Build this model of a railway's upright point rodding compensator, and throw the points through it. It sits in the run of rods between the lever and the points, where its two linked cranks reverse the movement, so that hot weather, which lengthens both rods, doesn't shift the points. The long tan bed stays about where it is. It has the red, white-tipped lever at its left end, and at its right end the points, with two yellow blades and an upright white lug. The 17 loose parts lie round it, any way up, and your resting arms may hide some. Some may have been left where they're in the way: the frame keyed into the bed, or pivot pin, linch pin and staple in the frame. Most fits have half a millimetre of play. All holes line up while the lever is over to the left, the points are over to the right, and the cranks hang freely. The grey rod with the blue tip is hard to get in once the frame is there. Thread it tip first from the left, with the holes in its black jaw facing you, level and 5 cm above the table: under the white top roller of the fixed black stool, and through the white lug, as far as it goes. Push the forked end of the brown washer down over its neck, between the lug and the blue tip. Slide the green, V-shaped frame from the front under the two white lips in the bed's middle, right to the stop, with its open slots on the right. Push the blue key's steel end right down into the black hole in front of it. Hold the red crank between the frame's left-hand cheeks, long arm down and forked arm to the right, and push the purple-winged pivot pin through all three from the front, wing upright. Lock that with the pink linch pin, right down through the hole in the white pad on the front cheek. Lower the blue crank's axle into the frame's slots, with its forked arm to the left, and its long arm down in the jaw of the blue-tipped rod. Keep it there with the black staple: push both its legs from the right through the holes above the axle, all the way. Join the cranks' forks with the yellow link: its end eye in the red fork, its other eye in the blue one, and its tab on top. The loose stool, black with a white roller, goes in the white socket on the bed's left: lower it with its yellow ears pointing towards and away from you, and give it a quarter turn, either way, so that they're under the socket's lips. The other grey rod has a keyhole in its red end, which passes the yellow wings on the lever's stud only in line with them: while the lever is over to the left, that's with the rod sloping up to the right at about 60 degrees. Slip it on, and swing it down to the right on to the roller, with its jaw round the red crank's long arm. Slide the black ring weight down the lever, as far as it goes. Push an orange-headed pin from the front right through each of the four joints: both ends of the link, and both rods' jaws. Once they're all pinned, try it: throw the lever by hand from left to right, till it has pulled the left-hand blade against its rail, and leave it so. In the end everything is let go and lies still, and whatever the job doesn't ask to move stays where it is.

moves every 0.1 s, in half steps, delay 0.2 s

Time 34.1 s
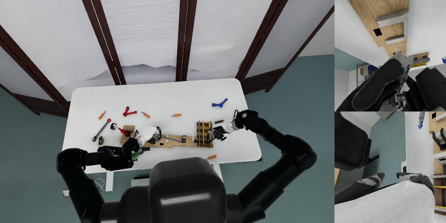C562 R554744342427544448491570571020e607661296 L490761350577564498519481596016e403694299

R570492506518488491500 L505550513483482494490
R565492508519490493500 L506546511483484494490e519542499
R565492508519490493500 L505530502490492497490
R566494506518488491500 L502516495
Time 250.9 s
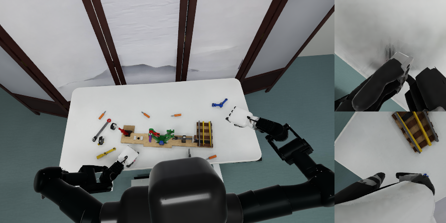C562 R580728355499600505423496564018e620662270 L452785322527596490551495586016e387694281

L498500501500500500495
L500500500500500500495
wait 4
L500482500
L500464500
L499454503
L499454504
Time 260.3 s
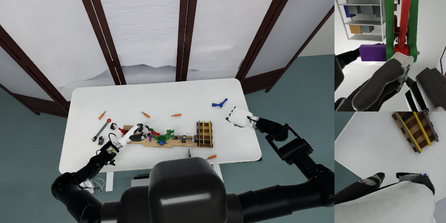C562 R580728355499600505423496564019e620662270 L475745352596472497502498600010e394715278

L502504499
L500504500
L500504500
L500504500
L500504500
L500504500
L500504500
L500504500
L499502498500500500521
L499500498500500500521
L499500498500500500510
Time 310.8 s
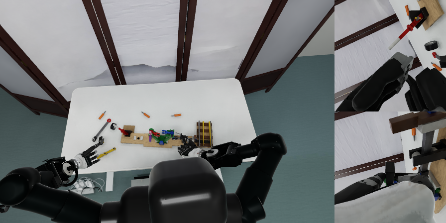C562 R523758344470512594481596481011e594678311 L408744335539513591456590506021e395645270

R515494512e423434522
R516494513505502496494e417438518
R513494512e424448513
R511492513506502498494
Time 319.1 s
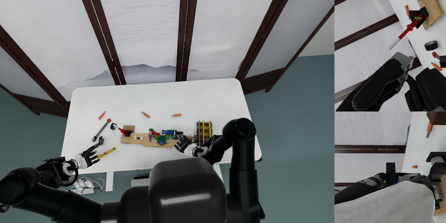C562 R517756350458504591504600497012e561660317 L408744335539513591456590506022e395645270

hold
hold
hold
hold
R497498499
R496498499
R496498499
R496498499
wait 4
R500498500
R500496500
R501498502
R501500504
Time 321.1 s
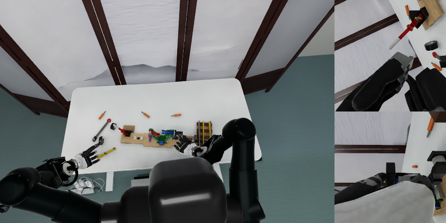C562 R516755350458504591504600497012e561660317 L408744335539513591456590506022e395645270

R501498497
R501496502
R501498502
R501500502
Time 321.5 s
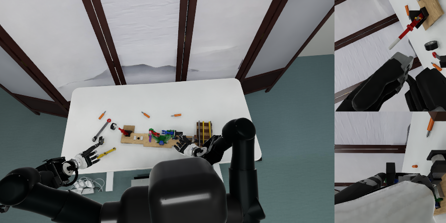C562 R516755350458505591504600497012e561660317 L408744335539513591456590506022e395645270

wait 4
R494500502
R490500502
R491500499
R496500499
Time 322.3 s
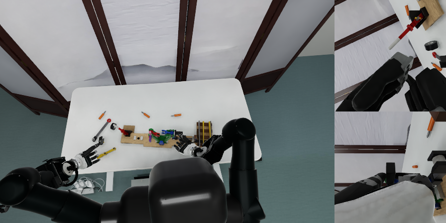C562 R516755350459504591504600497012e560660317 L408744335539513591456590506022e395645270

hold
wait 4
R500500500500500500521
R502502499500500500521
R502502499500500500510
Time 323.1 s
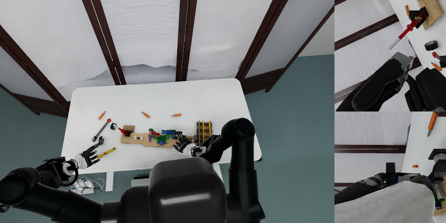C562 R515755350458504591504600497012e560660317 L408744335539513591456590506022e395645270

R504502501
hold
R504502501
R504502501
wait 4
R505500490 L496512499502510512510
R510500481 L492522496505520524510
R517498464 L488530491504522528506
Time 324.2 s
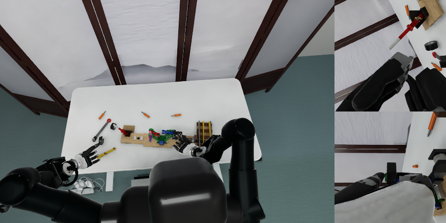C562 R515755350458504591503600497020e560660317 L408744335540513591455589507023e395645270

R523498451 L488530491504522528500
R514500467 L488530491504522528500
R502502489 L488530491504524528500
L490532491504524528500
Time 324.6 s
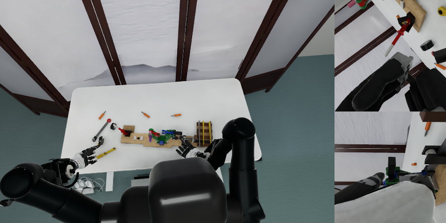C562 R519755342459504591504600497020e560660317 L406749335553519583439576521027e395648275

Re484494497 L488532491504522528500
Re484494497 L490532491504522528500
R493496498 L490530491504524528500
L490532491504524528500e488524507
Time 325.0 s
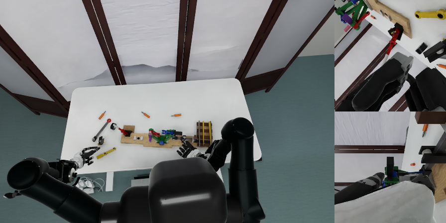C562 R520755343459505591504600497020e559660317 L405753334560526575430563534027e395651279

L490532491504524528500e482526498
L488528490505518524500
L491524493503516520500
L493520494502514516500
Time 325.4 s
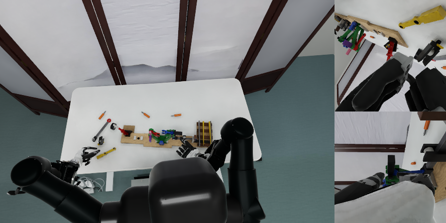C562 R519755342458504591504600497020e559660317 L404758333566536565426546550028e394655281

L496512495500508511500e480512480
L498512494501508508500e475512473
L490510497503506509500
L492514495502508512500
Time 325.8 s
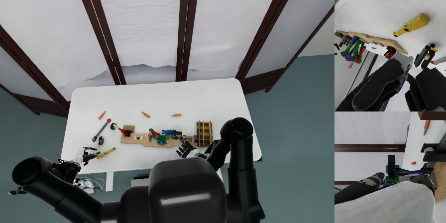C562 R519755342458504591503600497020e558660317 L403761332568543560427537557028e392658282

L496514495503512514500
L499512496502510510500e488512491
L501508497e489508487
L494504496
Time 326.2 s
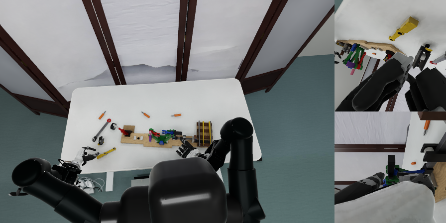C562 R519755342458504591504600497020e558660317 L402763332568547556428529563028e391660281

L497502499
hold
Le485504476
Le471510451
L492502496e467516438
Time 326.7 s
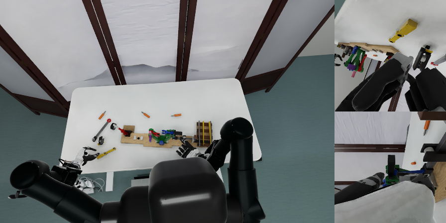C562 R519755342458504591504600497020e558660317 L403764332569548555429528565028e388662278

L495500498e467522433
L493498498e466528425
L489498500e469534420
L486498497e472538417
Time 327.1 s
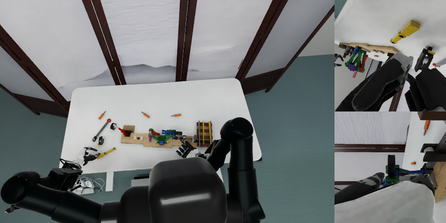C562 R519755342458504591504600497020e558660317 L404764332570546555430529565028e384665269

L477498496498496507500e477538421
L478494497498498507500e480538422
L472492500500498511500e481540420
L465490498500498513500e484542414
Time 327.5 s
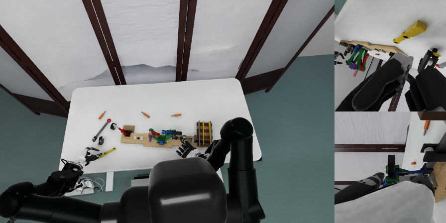C562 R519755342458504591504600497020e558660317 L406765332571544555430532564028e380669262

L459488498501496515500e484544410
L452486498500496517500e486548403
L448484498500496517500e489556393
L444484499501496519500e489568378
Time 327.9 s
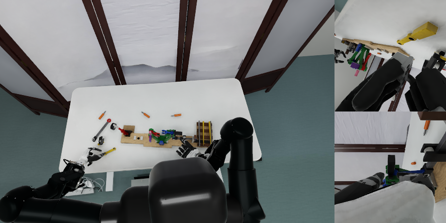C562 R519755342458504591504600497020e558660317 L409766332572542555431534564028e379673260

L440482499499496522500e495584363
L435482498499498522500e499600351
L434480499500498523500e501596357
L446486498501498519500e500596368
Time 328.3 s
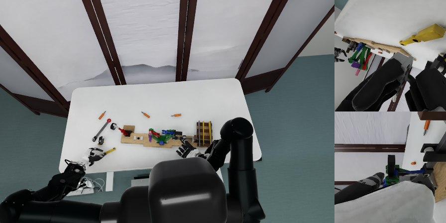C562 R519755342458504591504600497020e558660317 L409766332572542555431534564028e378675256

L459490498499498515500e502596378
L468490499500498511500e503596386
L472492500501498508500e503594392
L474492499501498508500e505590396
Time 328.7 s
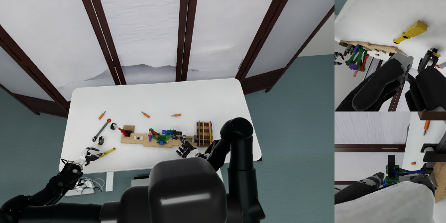C562 R519755342458504591504600497020e558660317 L405765332570545555430531564028e378676253

L476494498500498506500e504588401
L476494498500496506500e506584406
L478494497500496506500e506580411
L473494497500496506500e507574414
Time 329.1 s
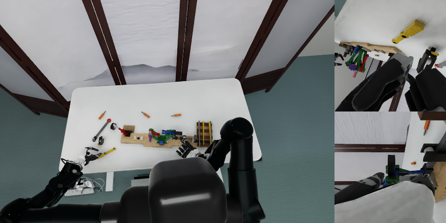C562 R519755342458504591504600497020e558660317 L405765332570546555430531564028e378678250

L469492496500494506500e506568419
L464492494500492506500e508560423
L457490492501492508500e507552427
L452490492501490508500e508542433
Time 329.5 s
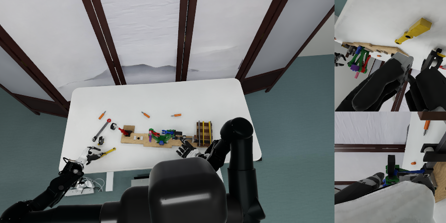C562 R519755342458504591504600497020e558660317 L408765332572545553432532566028e378682248

L450490491501490508500e508534440
L500500500500500500500
L500500500
L490488508
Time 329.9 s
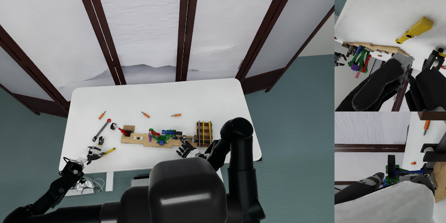C562 R519755342458504591504600497021e558660317 L409767332573546551433533566028e378686245

L481484511506496504500
L469492509509504518500
L458500507511514530500
L453502506512516534500
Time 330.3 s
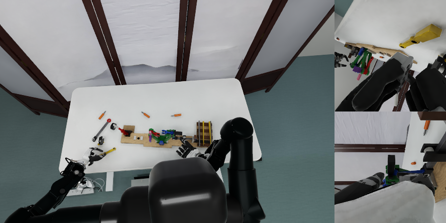C562 R519755342458504591504600497021e558660317 L410767331573546550434532568028e378687244

L451502507515516535500
L465496509510506522500
L467494508509504518500
L462496507510508522500
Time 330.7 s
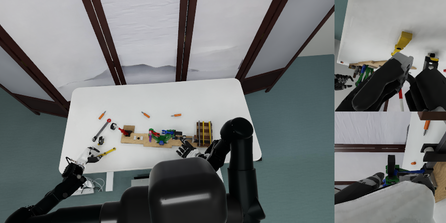C562 R519755342458504591504600497021e558660317 L405771330568559543439514578028e378687244

L462496507510506522500
L469492507507502514500
L471490508507500512500
L469492507508502516500
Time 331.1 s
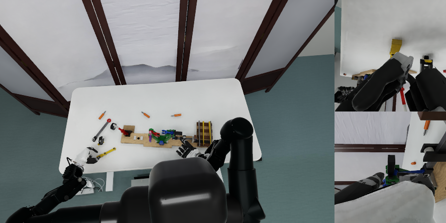C562 R519755342458504591504600497021e558660317 L402773330565564541444505582028e378688244

L467494508508502516500
L467494508508502516500
L467492508508502516500
L471488508506500511500
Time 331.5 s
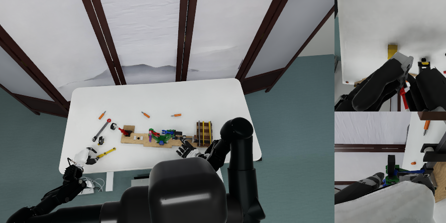C562 R519755342458504591504600497021e558660317 L400774329561569539448498586028e378689244

L476484511507496506500
L478484510506496504500
L480484509506494504500
L477486508504494505500
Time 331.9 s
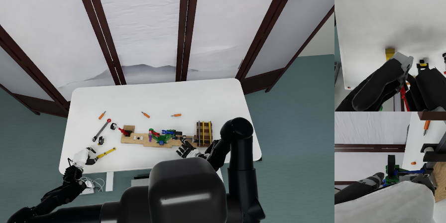C562 R519755342458504591504600497021e558660317 L399775329560570538451495587028e378689244

L479486508504496505500
L484484510505496502500
L488484513505496502500
L491488510
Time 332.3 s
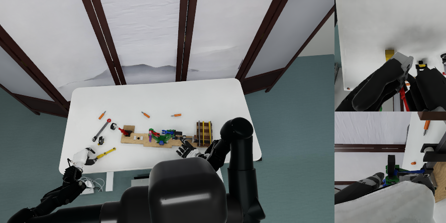C562 R519755342458504591504600497021e558660317 L398775329559571539450495586028e378689244

L496492508
L498494505
L499496504
hold
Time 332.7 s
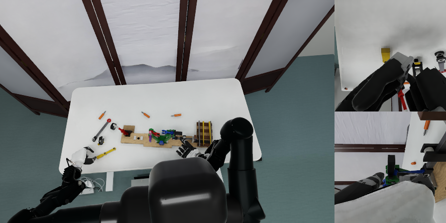C562 R519755342458504591504600497021e558660317 L397773330558571541448493585028e378689243

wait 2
L506514498499502496500
L511526496
L508522497497500497500
L504518501
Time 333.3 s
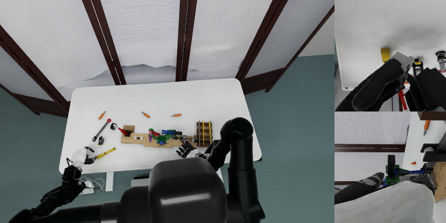C562 R519755342458504591504600497021e558660317 L398776330559570540449494586028e378691243

L499518503
L500512500
L501510502
L501514502
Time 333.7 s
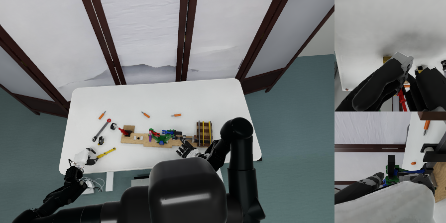C562 R519755342458504591504600497021e558660317 L398778330559570539449495586028e379694243

L501514502
L501512502
L501514502
L500514500
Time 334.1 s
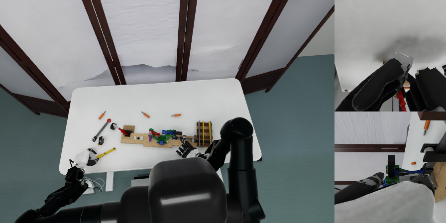C562 R519755342458504591504600497021e558660317 L398781330559570539449495586028e379697243

L500508500
L501502502
hold
hold
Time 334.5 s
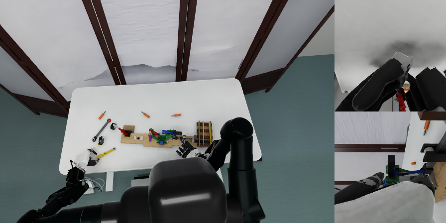C562 R519755342458504591504600497021e558660317 L398783330559570539449495586028e380698243

L500498500501500502469
L498496501501500502469
L500496500500500500491
L497496499500500500491
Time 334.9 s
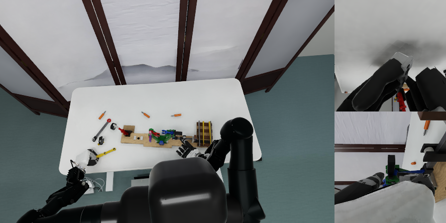C562 R519755342458504591504600497021e558660317 L398783330559570540449495586014e380698243

L498498501500500500491
hold
hold
hold
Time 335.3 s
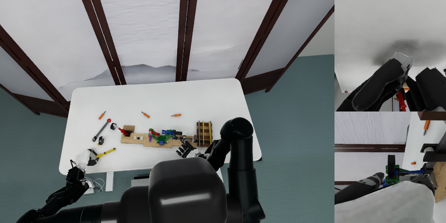C562 R519755342458504591504600497021e558660317 L398782330559570539449495586014e380697243

L498480501
L498464501
L499458498
L497458497
L497474497
L497494497
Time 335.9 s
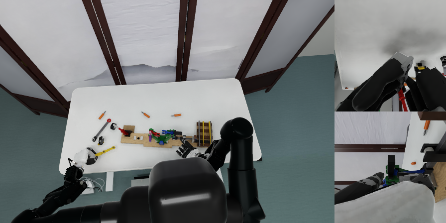C562 R519755342458504591504600497021e558660317 L399775330560570540449495586014e379693243

hold
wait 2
L512506491498510501491
L523510487500518500491
L526512484500520500491
